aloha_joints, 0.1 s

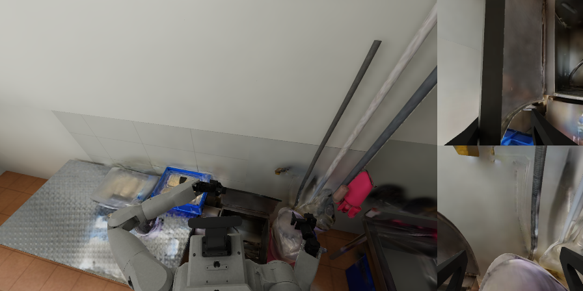R joints 27 -2 -43 128 -13 -31 28, 377 -514 303, 95 -13 -27, -14 -99 -1, 89. L joints 66 46 -79 -112 12 29 39, 555 -27 343, 30 -61 -74, -83 22 -52, 41. Camera -94 -22 1424, 70 0 -71, -4 -100 -3
[1.158, 0.804, -1.378, -1.950, 0.205, 0.510, 0.685, 0.46, 0.476, -0.027, -0.756, 2.235, -0.230, -0.547, 0.493, 0.99]

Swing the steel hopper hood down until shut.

[1.031, 0.930, -1.405, -2.143, 0.094, 0.510, 0.531, 0.44, 0.476, -0.027, -0.756, 2.235, -0.230, -0.547, 0.493, 1.00]
